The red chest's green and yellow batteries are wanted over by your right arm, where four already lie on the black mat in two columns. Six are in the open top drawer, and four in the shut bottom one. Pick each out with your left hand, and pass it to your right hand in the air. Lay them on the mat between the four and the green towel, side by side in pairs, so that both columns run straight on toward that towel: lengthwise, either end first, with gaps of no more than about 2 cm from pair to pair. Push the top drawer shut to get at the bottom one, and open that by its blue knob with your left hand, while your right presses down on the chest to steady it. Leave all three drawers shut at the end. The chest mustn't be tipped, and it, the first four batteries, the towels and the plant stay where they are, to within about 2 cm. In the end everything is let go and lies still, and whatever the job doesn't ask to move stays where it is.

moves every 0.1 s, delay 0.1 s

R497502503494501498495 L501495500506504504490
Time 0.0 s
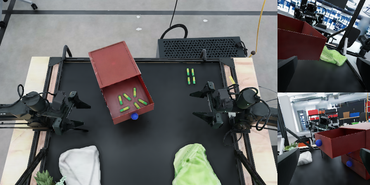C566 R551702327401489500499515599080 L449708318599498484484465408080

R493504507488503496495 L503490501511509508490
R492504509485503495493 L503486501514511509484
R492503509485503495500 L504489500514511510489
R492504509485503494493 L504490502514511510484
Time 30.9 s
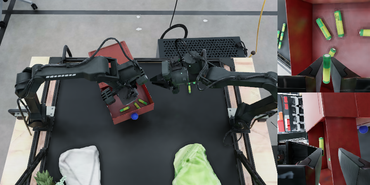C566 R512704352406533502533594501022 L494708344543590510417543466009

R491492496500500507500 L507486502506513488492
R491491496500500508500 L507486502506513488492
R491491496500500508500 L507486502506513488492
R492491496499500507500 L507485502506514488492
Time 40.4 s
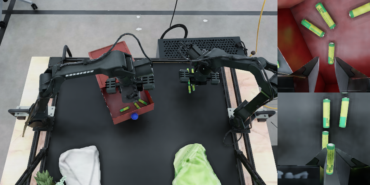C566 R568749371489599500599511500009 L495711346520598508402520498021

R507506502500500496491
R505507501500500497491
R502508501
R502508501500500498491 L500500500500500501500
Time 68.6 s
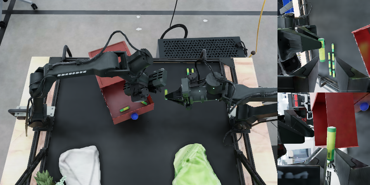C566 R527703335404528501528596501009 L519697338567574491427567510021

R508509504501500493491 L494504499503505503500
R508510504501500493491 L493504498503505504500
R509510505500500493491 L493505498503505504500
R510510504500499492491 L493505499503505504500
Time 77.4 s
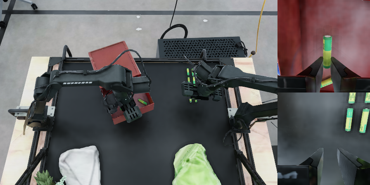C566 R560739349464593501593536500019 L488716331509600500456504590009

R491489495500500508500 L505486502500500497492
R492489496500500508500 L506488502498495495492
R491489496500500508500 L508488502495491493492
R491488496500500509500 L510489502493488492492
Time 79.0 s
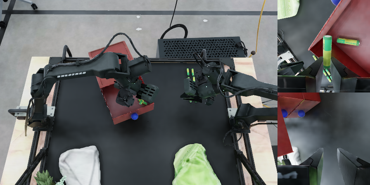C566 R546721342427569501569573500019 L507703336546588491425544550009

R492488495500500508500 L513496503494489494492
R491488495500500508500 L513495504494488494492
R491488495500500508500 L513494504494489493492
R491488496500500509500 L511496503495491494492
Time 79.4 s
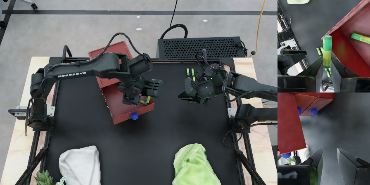C566 R543717340420560501560580500019 L512702337555583493423554534009

R492489496499500509500 L509497503496492495492
R492488496500500508500 L508497503497493496492
R492487495500500508500 L508497502497493496492
R492488496500500508500 L506497502497495497492
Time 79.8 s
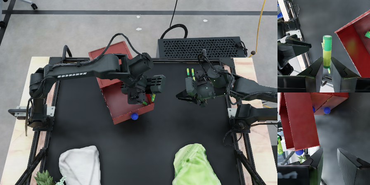C566 R540713338414551501551586500019 L516700338562579496424561522009

R492488496500500508500 L505498501498496498492
R491488495500500508500 L505498501498496498492
R492488496500500508500 L505498501498496497492
R493489497500500508504 L504498501498497497492
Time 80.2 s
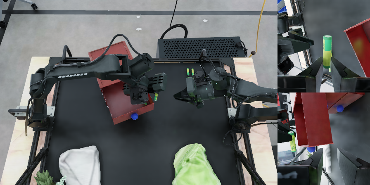C566 R536708337409541501541591501019 L518699339564576497425564516009

R493490497500500507500 L503499501498497498492
R493490496500500507500 L503499501498497499492
R494491497500500506500 L503499501499497499492
R495493498500500505500 L503498501499497498492
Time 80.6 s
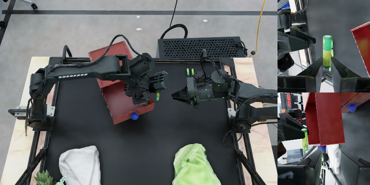C566 R533704335405531501531595501022 L520699339567575498426566511009

R496495498500500504500 L503499501
R496495498500500503500 L502499500499498499492
R496494498500500503500 L502498501
R497495498500500504500 L502500501499498499492
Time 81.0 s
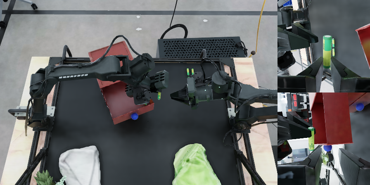C566 R531702334404527501527596501022 L521699339568573500427568508009

R497495498500500504500
R497496498500500503500 L501500500499499499492
R497496499500500503500 L501499500
R497496499 L502499501499498499492
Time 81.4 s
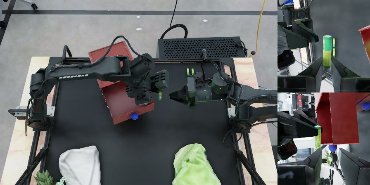C566 R530700334402522501522598501022 L522698340569573500428569507009

R497497499499500502500
R497495498500500503500 L501500500
R497495498500500503500 L501500500499499499492
R497496499500500503500 L502500501
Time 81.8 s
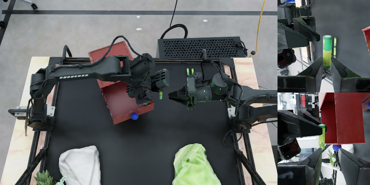C566 R529698333402518501518598501022 L522698340570572501428569505009

R497496499 L502500501499498499492
R497496498500500503500
R498496499 L501500500
R499498499
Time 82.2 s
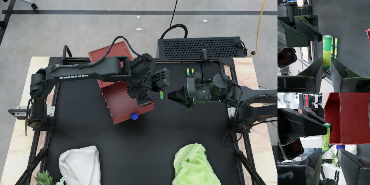C566 R528697333401515501515599501022 L523698340570571501429570503009

hold
hold
hold
hold
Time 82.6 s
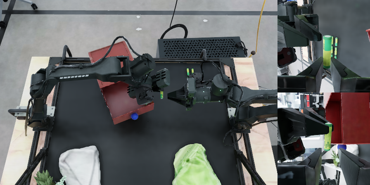C566 R528697333401515502515599501022 L523698340570571501429570503009

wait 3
R494500500
R488501500
R485501499500501501500
R491501499
R494500500
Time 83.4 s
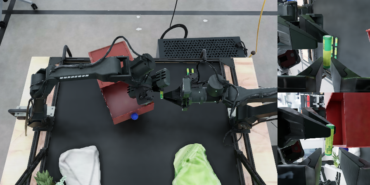C566 R524697333401514502514599501022 L523698340570571501429570503009

R494501500
R495501500
R497500499
R499500499500500500477
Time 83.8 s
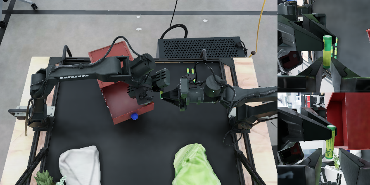C566 R522698333401514502514599501022 L523698340570571501429570503009

R500500500500500500477
R500499500500500500489
R500500500500500500491
R500500500500500500491
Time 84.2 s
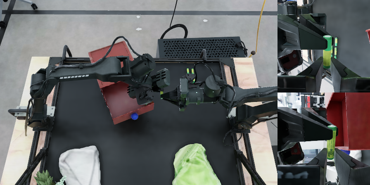C566 R521698332401514503514599501009 L523698340570571502429570503009

R500500500500500500491
L500500500500499500514
L500499500500499500513
R501501500 L498498499500500500510
R502500500 L496496500
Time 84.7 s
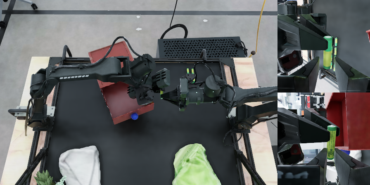C566 R521698332401514503514599501009 L523698340570571502429570502021

R505506501499500496491 L494498500499499501500
R508511501499500493491 L494499500498497502500
R509513502500500491491 L493500501497496502500
R509511501500499492491 L494499501497496502500
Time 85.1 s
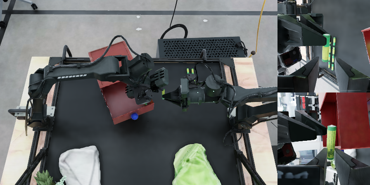C566 R524701333402522503522598500009 L521697340569573502427569498021

R508512501500499491491 L494501500497496502500
R509512501500500491491 L493502500497496502500
R509512502500500491491 L493503500497495502500
R508512502501500492491 L494502500497496502500
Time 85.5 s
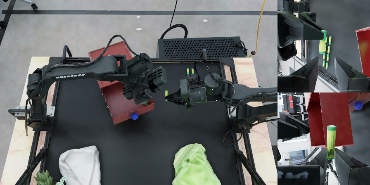C566 R527705334405532503532595499009 L518697340567574503426567492021

R508511502500500492491 L494502500497495503500
R509512501500499491491 L493504500496495503500
R510512502500499491491 L493503500496495503500
R509512502500500492491 L494503500496495502500
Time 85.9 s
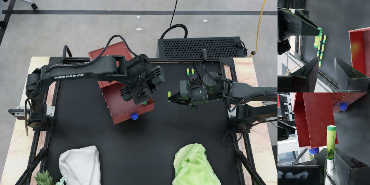C566 R531710335411545502545589500009 L515699340563577504424563483021

R508512501500500492491 L494502500497495502500
R509512501500500491491 L494503500497495503500
R509513502500500491491 L493502501497495503500
R509512502500500492491 L494502501496495502500
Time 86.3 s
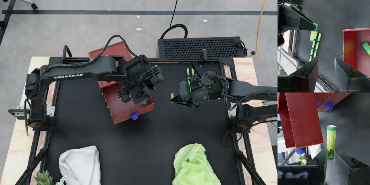C566 R535714335416554502554584500009 L513700340560580505423560476021

R509512502500500492491 L494503501496495502500
R509512502500500491491 L493503500496495503500
R509513502500499491491 L493503499496495503500
R509512502500499491491 L494502500497495503500
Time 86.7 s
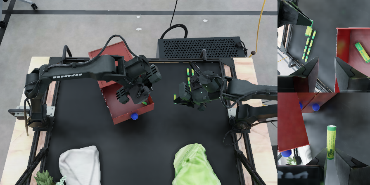C566 R539720336424565502565576499009 L510701340556582505423554466021

R509512502500500492491 L494503500497496503500
R508512502500500491491 L494503500497496502500
R509513502500500491491 L494504500497496502500
R509512501500500492491 L494503501497496502500
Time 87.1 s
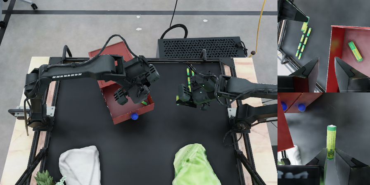C566 R542724336431572501572569499009 L508702340554584505424551460021

R509512502500500492491 L494503500497495502500
R509513502500500491491 L493504500497495503500
R509513502500500491491 L494504500497495503500
R509512502500500491491 L494503500497496503500
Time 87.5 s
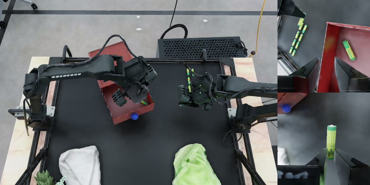C566 R546729337441581501581559499009 L505703340550587505425546453021

R509512502500500491491 L494503501496495502500
R509512502500499491491 L495505500496495503500
R510512502500500491491 L494505500496494503500
R509511502500500492491 L495504499496495503500
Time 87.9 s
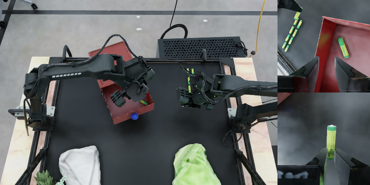C566 R549733338450587501587550499009 L503705340547588504427541446021

R509512502500500492491 L495505500496494503500
R509512502500500492491 L496505500496494503500
R509512501500500491491 L496505500495493503500
R509512502500500491491 L496505500495494503500
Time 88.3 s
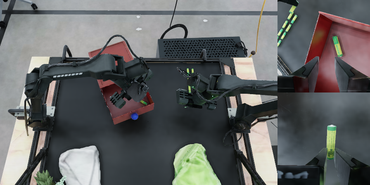C566 R553738339460592501592540499009 L502707340542591503430535438021

R509512502500499491491 L496505499495494504500
R509512502499499492491 L498505499495493504500
R510512502500500491491 L498504500495493504500
R510512502500500491491 L498504500496493504500
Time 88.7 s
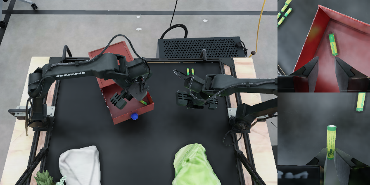C566 R557742339472596500596528500009 L500708340537593501435527429021

R509512501500500491491 L499503500496494504500
R509512502500500492491 L499503499495494504500
R509511502500500492491 L499504500495493505500
R506507501500500495491 L499503500497496503500
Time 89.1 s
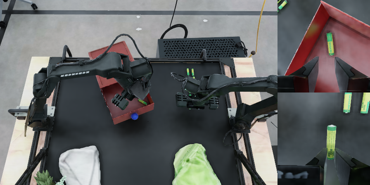C566 R561748340485599500599515499009 L500710340531595498441517421021

R505506501500500495491 L500502500498496502500
R506508501500500494491 L500502500497496502500
R506508501500500495491 L500502500497496503500
R504507501500500497491 L499502500498497502500
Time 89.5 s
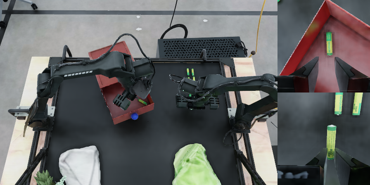C566 R563750341491600500600509499009 L500711340528596497445513418021

R503508500499500497491 L500501500
R502509500 L500501500499499501500
R501508500500499498491 L500500500
R502507500
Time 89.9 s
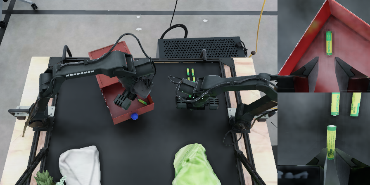C566 R564753341495600500600505499009 L499711340526596496446511416021

R501506500 L501501500499499500500
R502506499500500499491
R501505500 L500501500499499501500
R501505500500500498491
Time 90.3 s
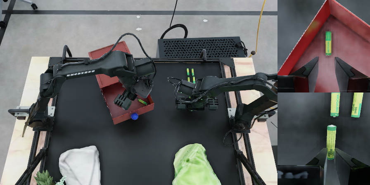C566 R564755341496600500600504500009 L500711340526596495447510416021

R502506500
R501505500
R501505500500500499491 L500500500500499500500
R501505499
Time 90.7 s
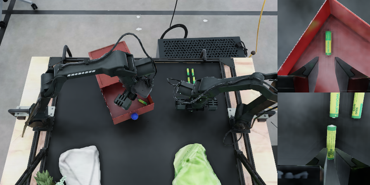C566 R564757341497600500600503500009 L500712340525597495447509415021

R502506500 L500500499499499501500
R502506500500500498491 L500501500
R501505500
R500503500
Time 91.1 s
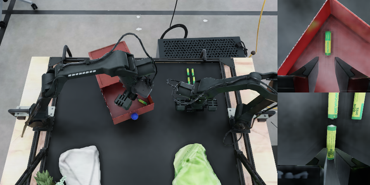C566 R565759341499600500600501500009 L500712340525597494448508415021

hold
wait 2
R501501499499500500514 L501505500500499500500
R501501499499500500510 L502509499
R501496499500500500507 L502513498
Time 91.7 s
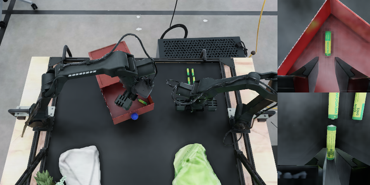C566 R565759341499600500600501500015 L500713340524597494449508414021

R501489500 L502512498500500501500
R499485500 L502512499
R499485500 L501512499
R498486499 L501512500
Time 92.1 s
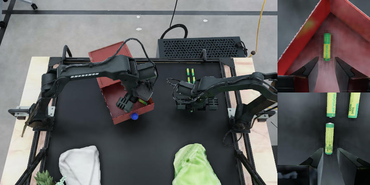C566 R565755341500600500600500500019 L500718339524597494449507414021

R496486499500500504500 L501510500
R494487498500500508500 L501507499
R492487497499500510500 L501504500
R492488498500500509500 L501502500
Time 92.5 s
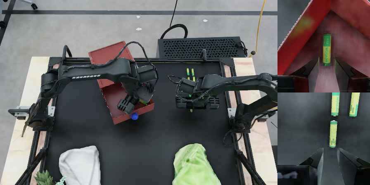C566 R563750341493600501600507500019 L501722339524597494449507414021

R492487498500500509500 L500501500500499500480
R492488498500500509500 L500501500500499500480
R492488498500499509500 L500500500500500500490
R492488497500499509500 L500500500500500500492
